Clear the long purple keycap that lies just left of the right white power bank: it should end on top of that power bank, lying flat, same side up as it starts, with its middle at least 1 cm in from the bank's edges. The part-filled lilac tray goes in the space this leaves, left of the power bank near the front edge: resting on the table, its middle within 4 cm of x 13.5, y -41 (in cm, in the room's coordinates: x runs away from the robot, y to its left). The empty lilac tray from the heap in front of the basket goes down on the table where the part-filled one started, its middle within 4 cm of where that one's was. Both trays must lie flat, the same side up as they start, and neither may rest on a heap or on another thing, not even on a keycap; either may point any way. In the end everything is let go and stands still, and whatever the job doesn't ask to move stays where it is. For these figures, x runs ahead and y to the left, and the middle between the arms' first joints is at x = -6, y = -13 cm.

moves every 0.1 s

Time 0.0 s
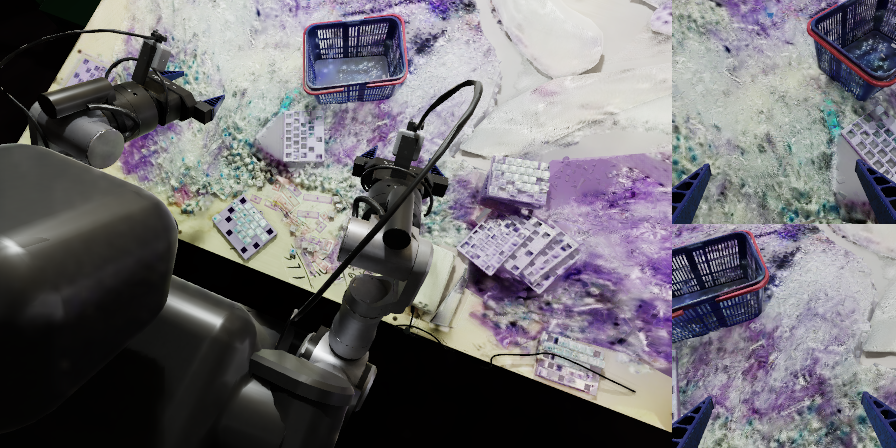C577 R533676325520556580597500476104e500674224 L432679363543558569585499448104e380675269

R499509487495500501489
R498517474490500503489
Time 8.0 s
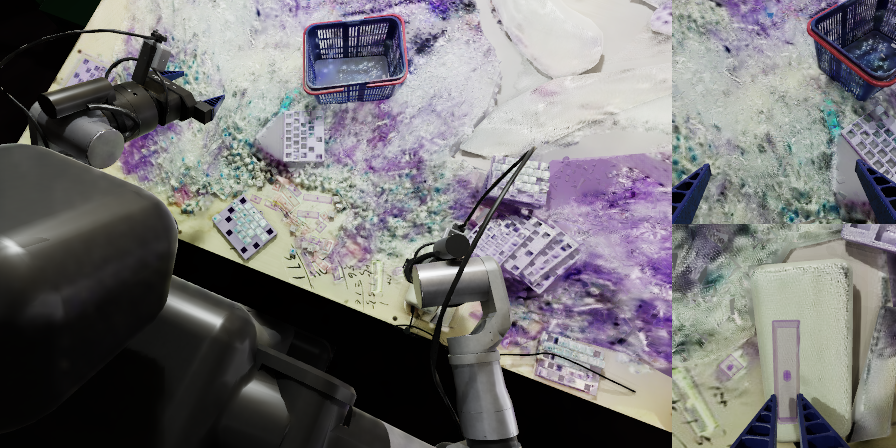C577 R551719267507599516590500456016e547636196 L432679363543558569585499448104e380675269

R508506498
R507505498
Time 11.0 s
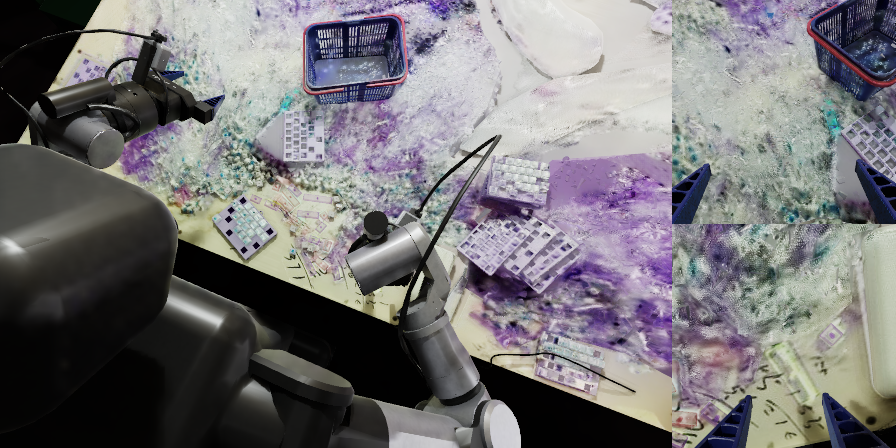C577 R524713275509599514583500445050e544646210 L432679363543558569585499448104e380675269

R478499507
R477499507500501500508
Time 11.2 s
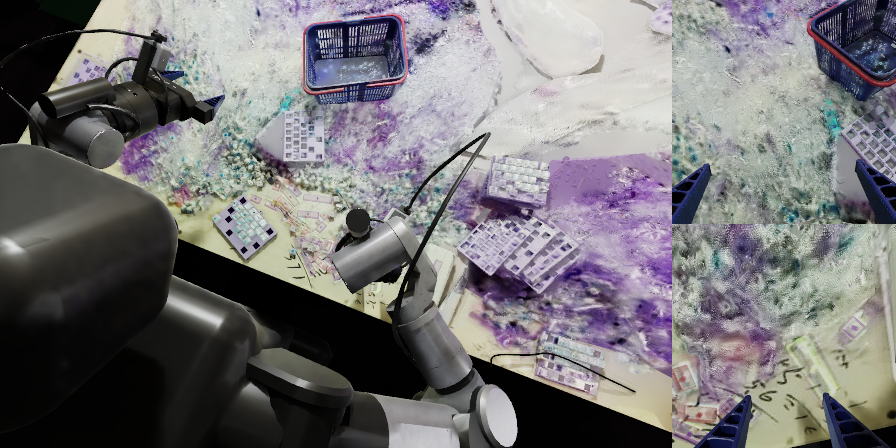C577 R519713276509598514583500444052e544648214 L432679363543558569585499448104e380675269

R472500509500503500508
R463500512500503501505e494508533
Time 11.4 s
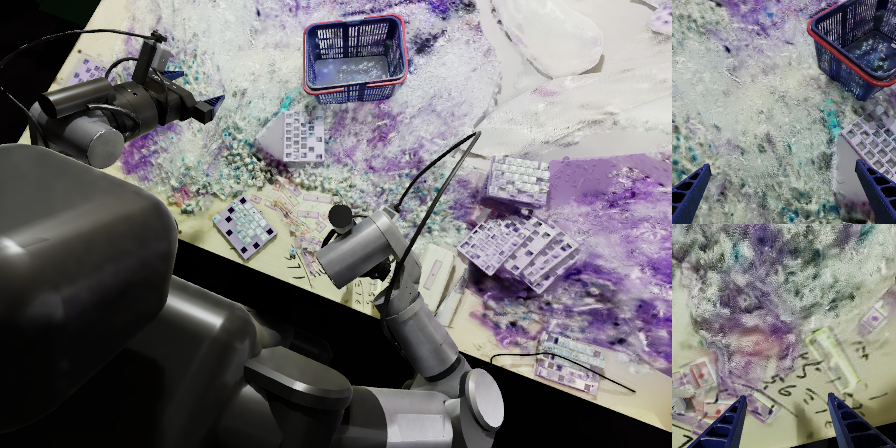C577 R513713278509599514581501441058e542650218 L432679363543558569585499448104e380675269

R478499507e504495525
R479499507500501499508
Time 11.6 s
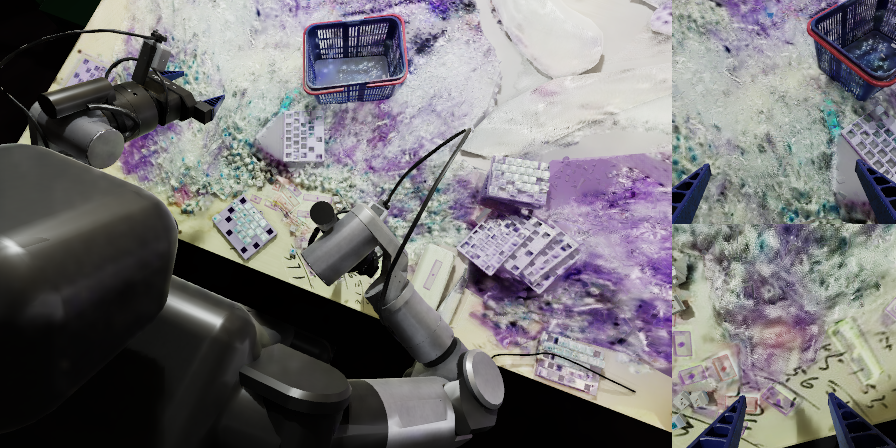C577 R508713280510599514580500440060e541651224 L432679363543558569585499448104e380675269

R472500508500503499508
R463500511500503500505e486509533
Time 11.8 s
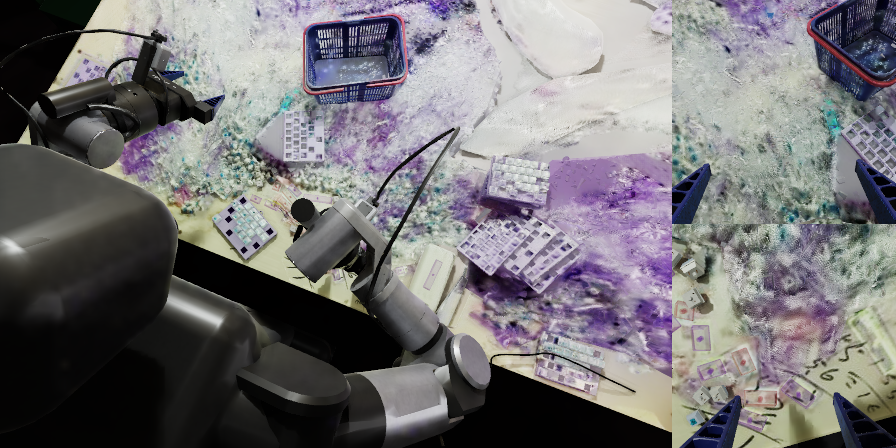C577 R502713282510599514579500438065e539653229 L432679363543558569585499448104e380675269

R479500507e498497525
R480500507500501500508
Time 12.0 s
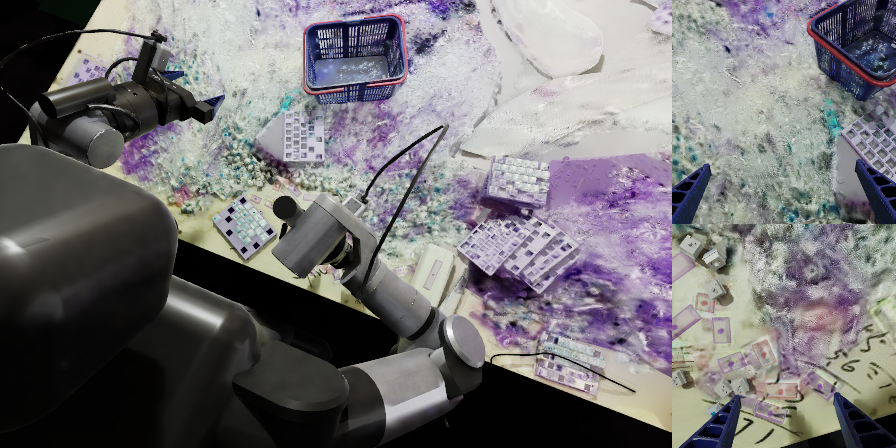C577 R497713283511599514578500437067e537653235 L432679363543558569585499448104e380675269

R473501508500503500508
R465501510500504500500
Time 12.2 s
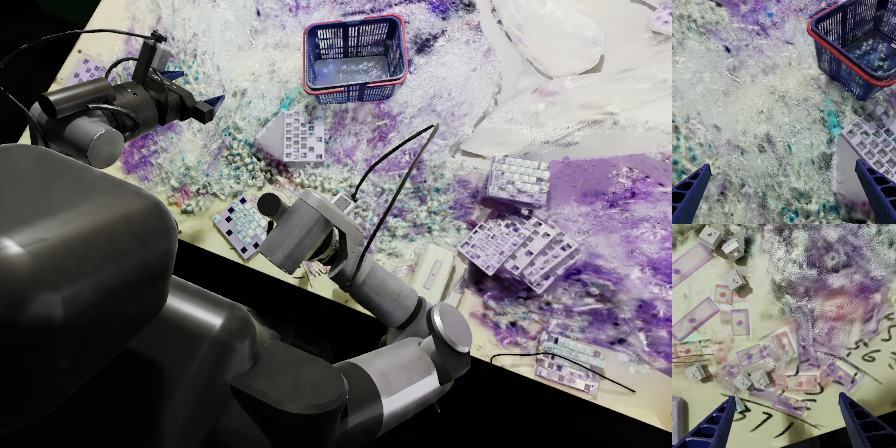C577 R491714285511599513576501435073e534655239 L432679363543558569585499448104e380675269

R479500506e494495525
R480500507500502500507e493494526
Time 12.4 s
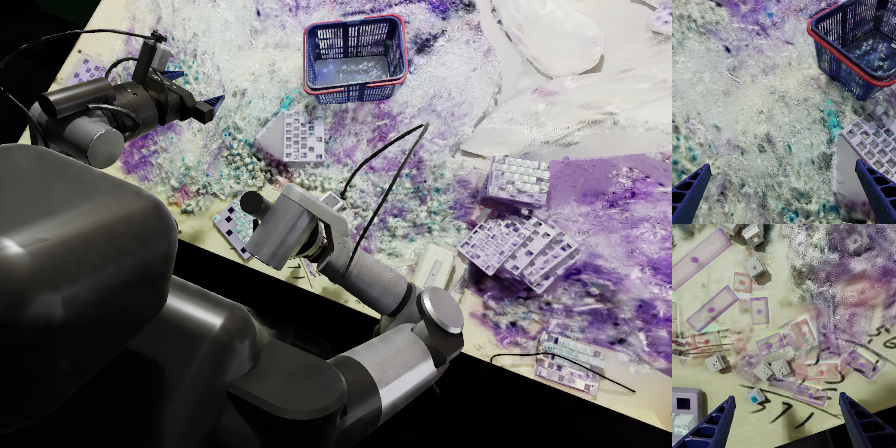C577 R486714286511599513575501433074e531655245 L432679363543558569585499448104e380675269

R474500510500503499507
R465500511500503500505
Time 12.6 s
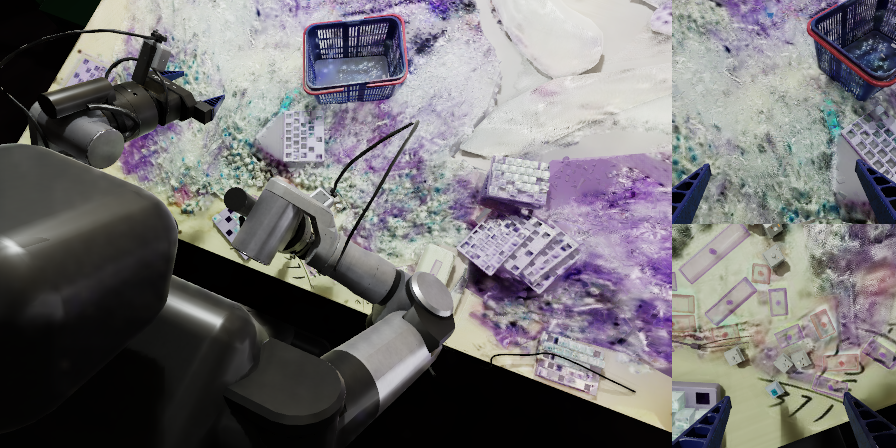C577 R480714288511599513573501432079e528655249 L432679363543558569585499448104e380675269

R480500507
R481501506500502499508e489492523
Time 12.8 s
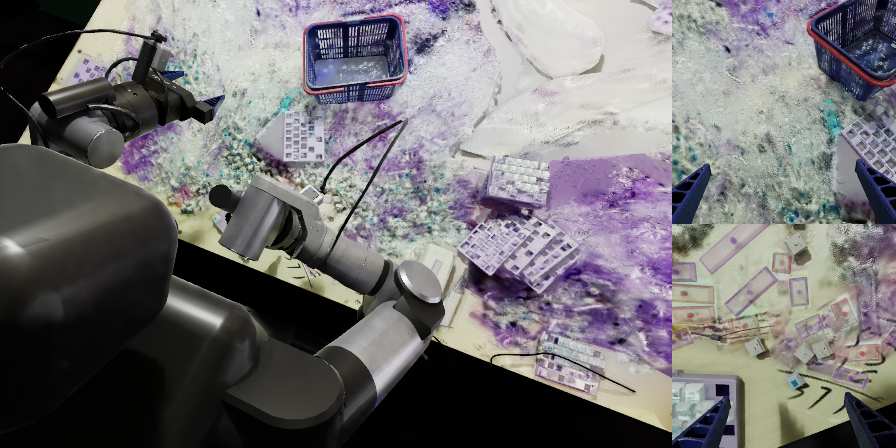C577 R475714289511599513572501430082e524655254 L432679363543558569585499448104e380675269

R472501508500504499508e482492528
R465500512500503500505
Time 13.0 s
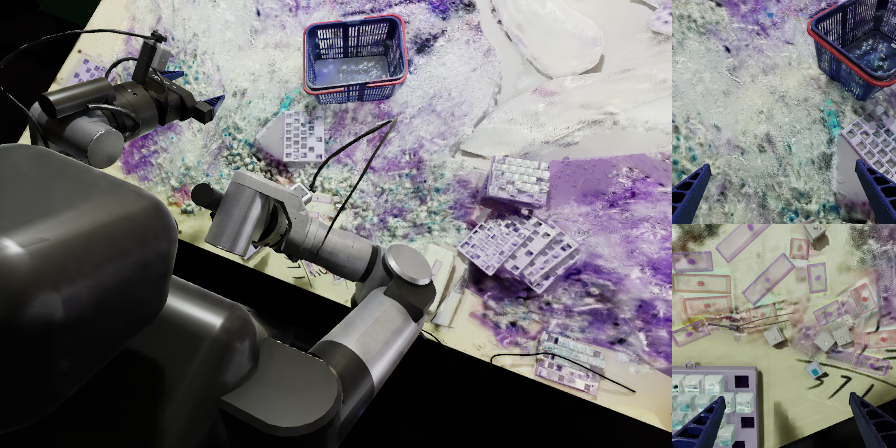C577 R469714291512599513570501429087e520653259 L432679363543558569585499448104e380675269

R480500507
R481502506500502499505
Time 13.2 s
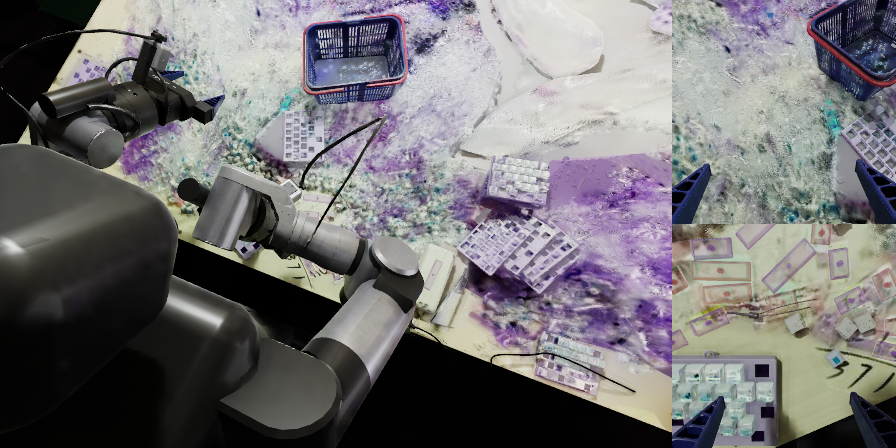C577 R464714293512599512569501428088e515653262 L432679363543558569585499448104e380675269

R474505508500503499505e479490523
R468505510e478486526
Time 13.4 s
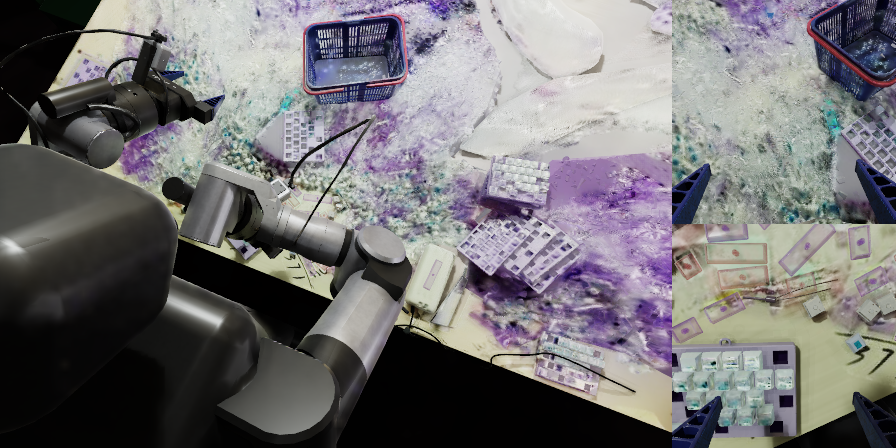C577 R458715294512599512568501426092e511652266 L432679363543558569585499448104e380675269

R483503509
R485504505
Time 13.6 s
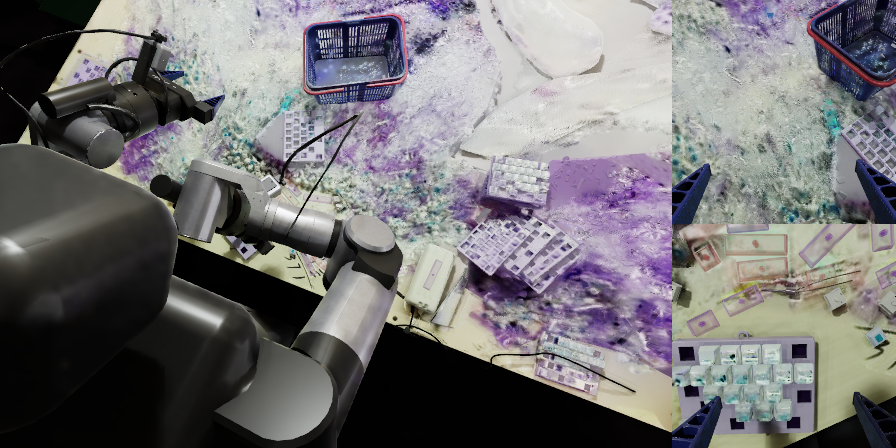C577 R454716296512598512568500426092e508650269 L432679363543558569585499448104e380675269

R486505505
R485505505e490486515
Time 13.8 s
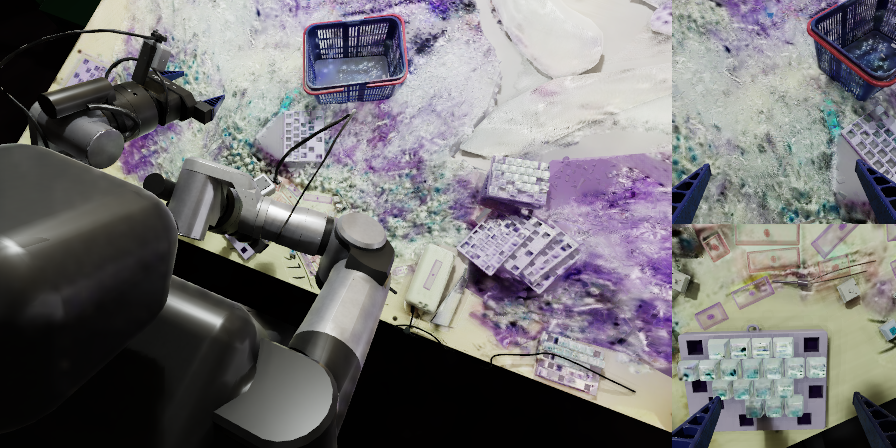C577 R451717296512599512568500426092e505650271 L432679363543558569585499448104e380675269

R488504504e494482517
R493502505
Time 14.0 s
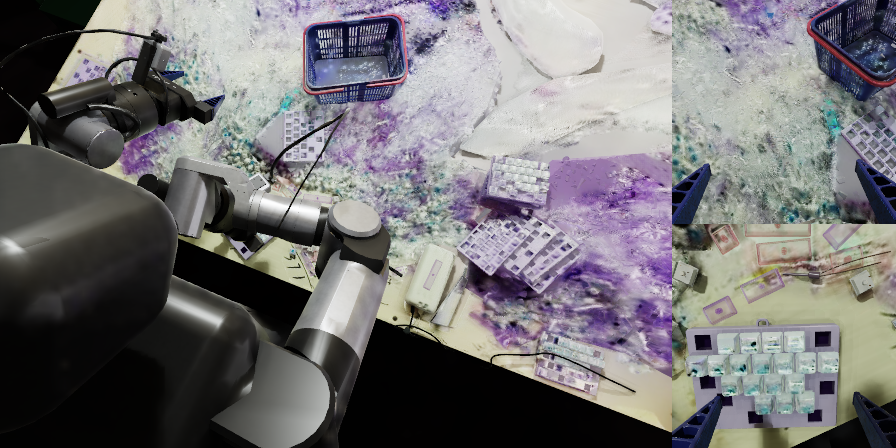C577 R449718297512599512568500426092e504647274 L432679363543558569585499448104e380675269

R493502503
R494502502
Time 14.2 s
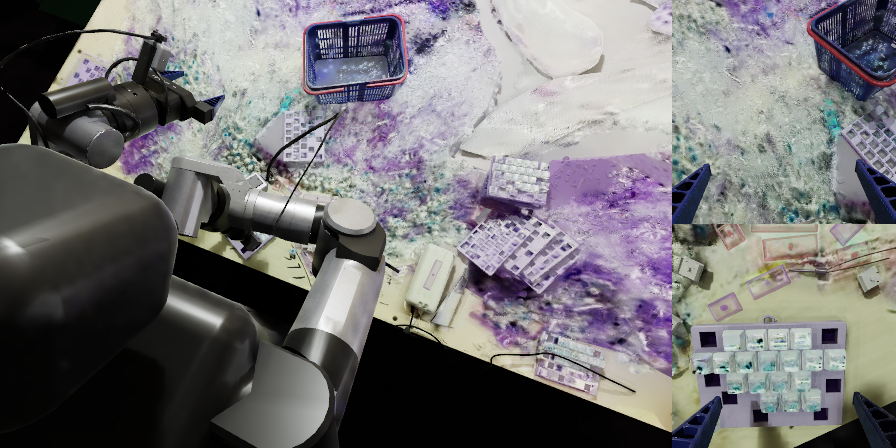C577 R447718298513598512568500426092e502646275 L432679363543558569585499448104e380675269

R494502502e497484512
R495502503e497480514
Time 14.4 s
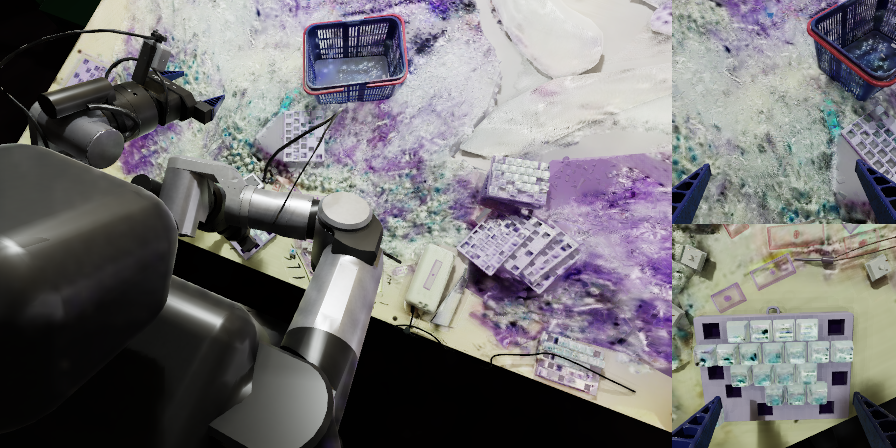C577 R445719298512599511568500426092e501643277 L432679363543558569585499448104e380675269

R498501505
R497502502
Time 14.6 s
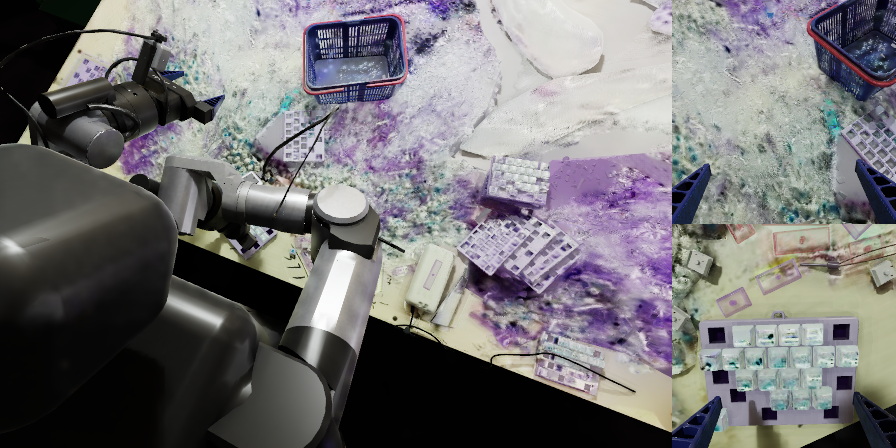C577 R445719299513598512568500426092e501641278 L432679363543558569585499448104e380675269

R497501501
Re500493504
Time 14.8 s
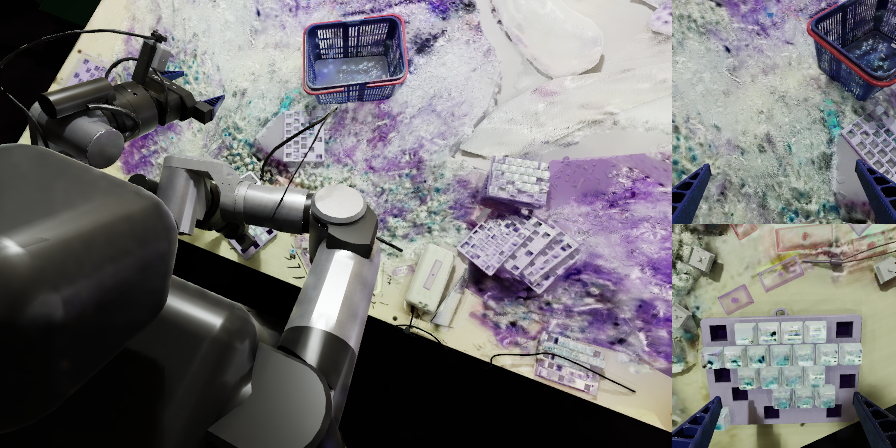C577 R444719299512599512568500426092e500641278 L432679363543558569585499448104e380675269

Re501493504
hold
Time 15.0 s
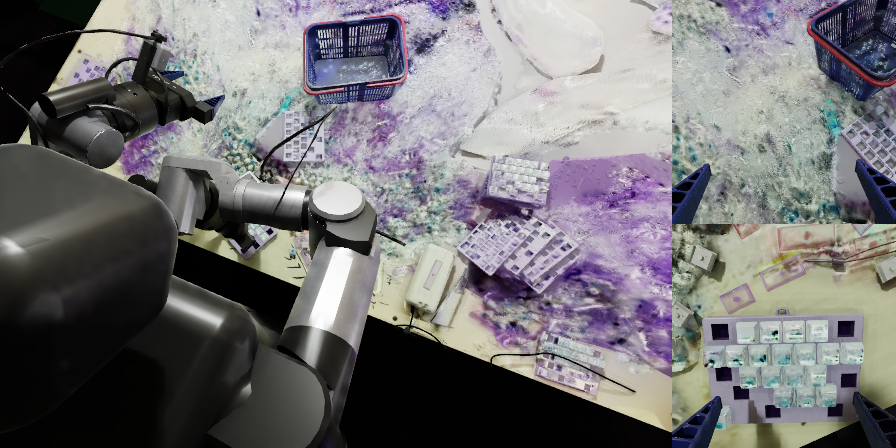C577 R444719299513598512568500427092e500640279 L432679363543558569585499448104e380675269

hold
hold
R500506501
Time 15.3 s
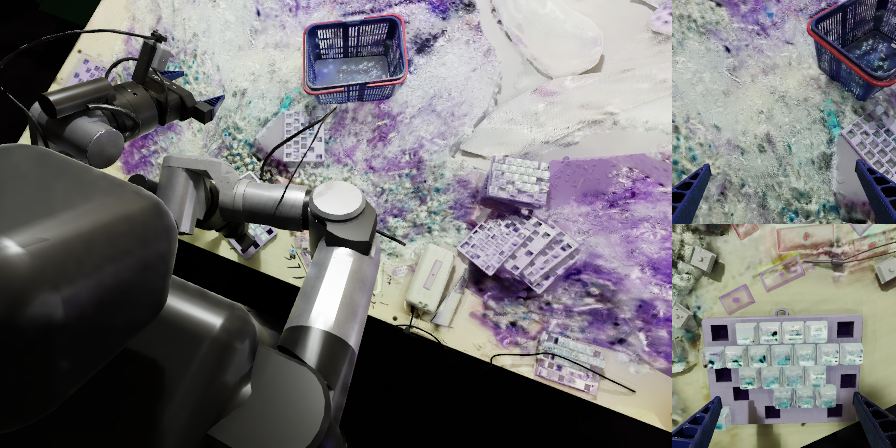C577 R444720299513598512568500426092e500640279 L432679363543558569585499448104e380675269

R500512502
R500513502
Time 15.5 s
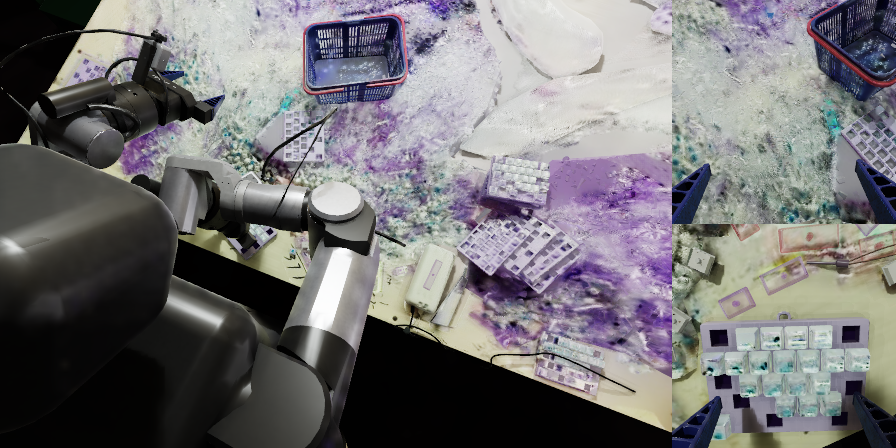C577 R445722300513598512567500426092e500641279 L432679363543558569585499448104e380675269

R500510501
R499508500e498497502
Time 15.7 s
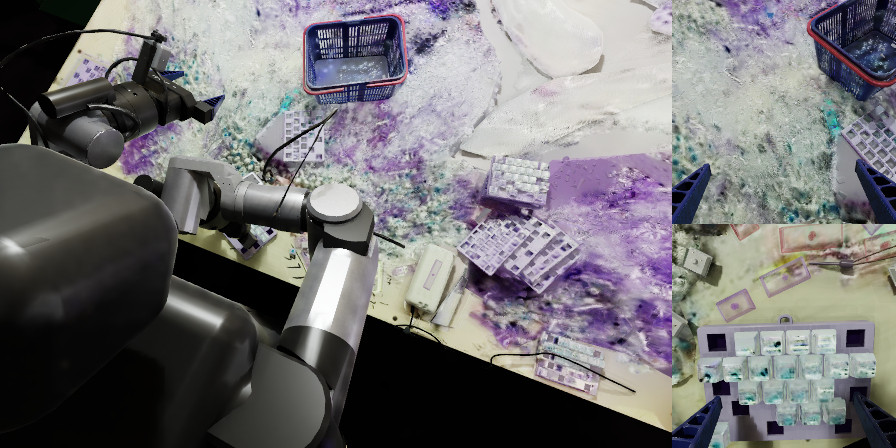C577 R444724300513598512567500426092e499641279 L432679363543558569585499448104e380675269

R499507499e499496503
R500506501
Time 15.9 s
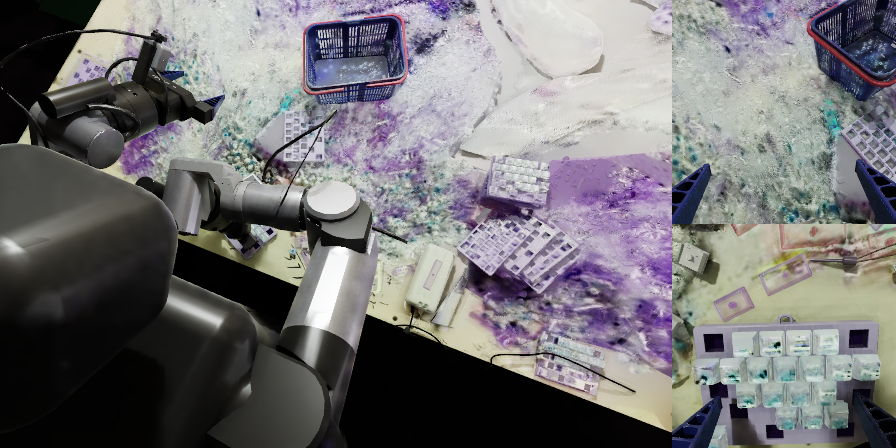C577 R444725300513598512567500426092e499640279 L432679363543558569585499448104e380675269

R500506500
R500506500
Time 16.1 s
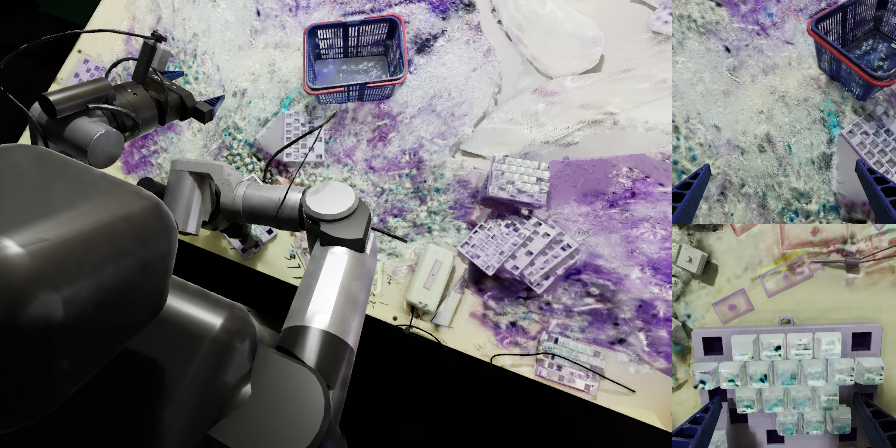C577 R445726300513598512567500426092e499640279 L432679363543558569585499448104e380675269

R500506499
R499503499
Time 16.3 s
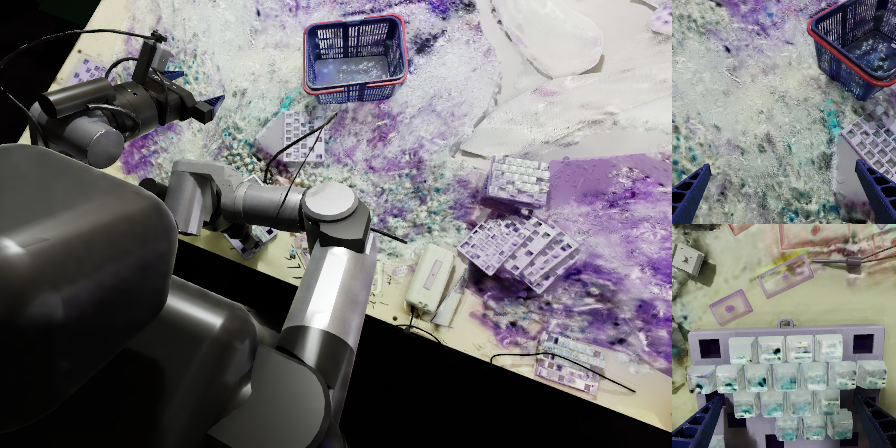C577 R445727300513598512567500426092e499641279 L432679363543558569585499448104e380675269

hold
hold
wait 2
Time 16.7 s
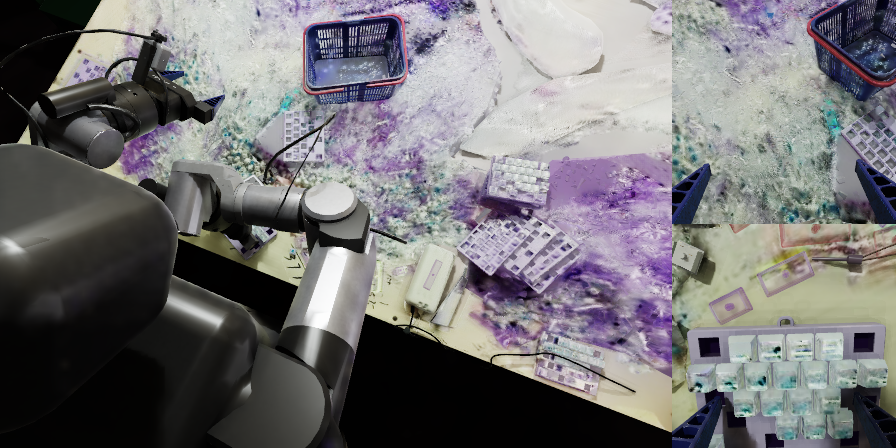C577 R444727300513598512567500426092e498641279 L432679363543558569585499448104e380675269

R500500500500500500468
R500500500500500500468
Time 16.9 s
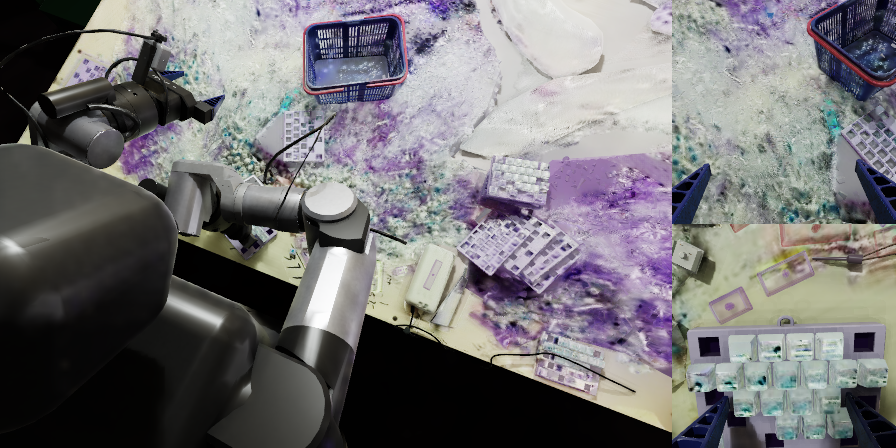C577 R444727300513598512567500426076e498641279 L432679363543558569585499448104e380675269

R500500500500500500480
R500500500500500500490
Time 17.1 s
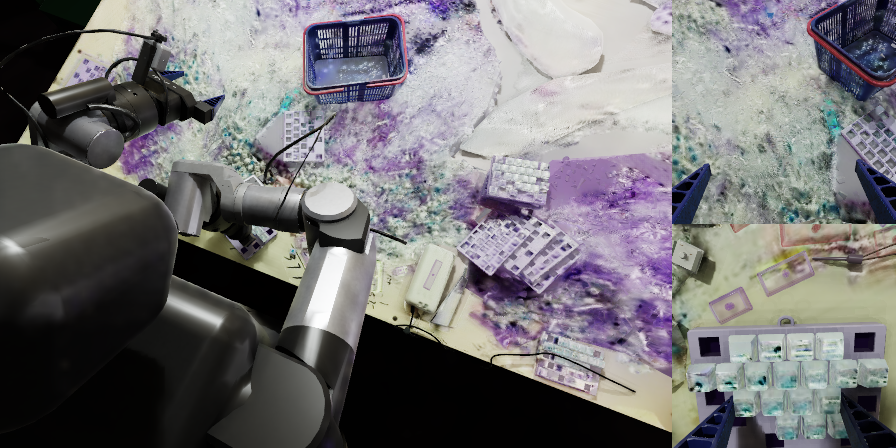C577 R444727300513598512567500426071e498641279 L432679363543558569585499448104e380675269

R500500500500500500490
R500500500500500500490
R501490499
R503480498
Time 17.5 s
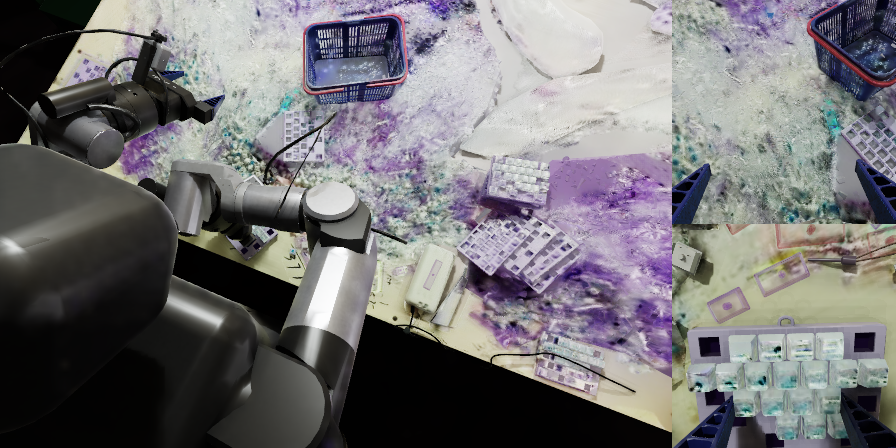C577 R445725299513598512567500426071e499640279 L432679363543558569585499448104e380675269

R502474499
R502473499
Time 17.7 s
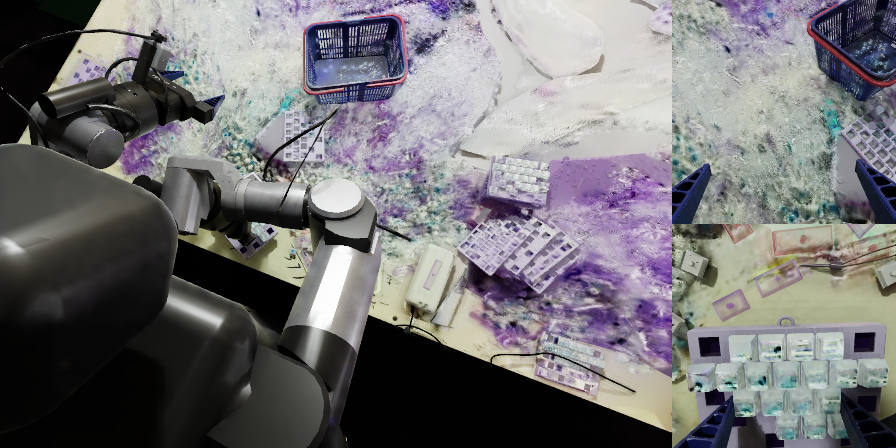C577 R446720299513598511567500426071e501638280 L432679363543558569585499448104e380675269

R501483500
R499494501
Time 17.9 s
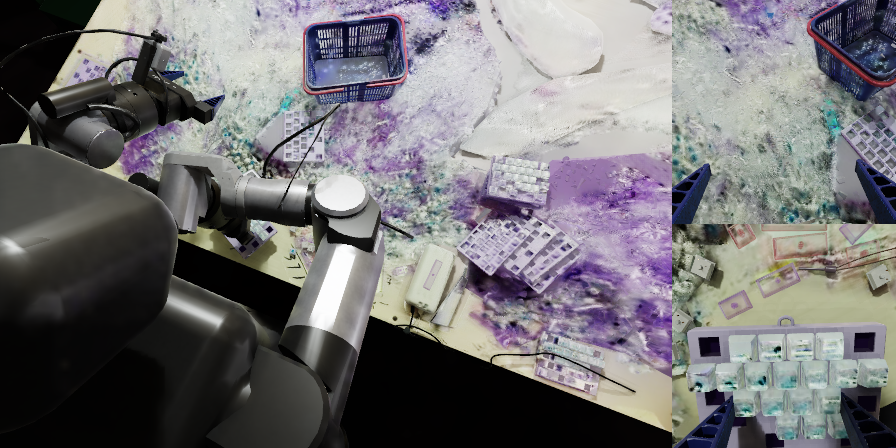C577 R446717299513598512567500426071e501637280 L432679363543558569585499448104e380675269

hold
hold
R513499492500497500490
